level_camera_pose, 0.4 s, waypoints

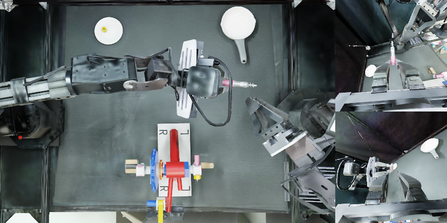R 174 485 48, -48 27 83, 59 80 8, 25. L 123 513 93, 90 44 -1, -9 17 -98, 13. Camera 832, -1 100 6, 100 1 0
R543621262452527583559580508025 L531628273590544499491517402013

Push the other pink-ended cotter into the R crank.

R543630256442526577568567529025 L523635269584552484469521407000
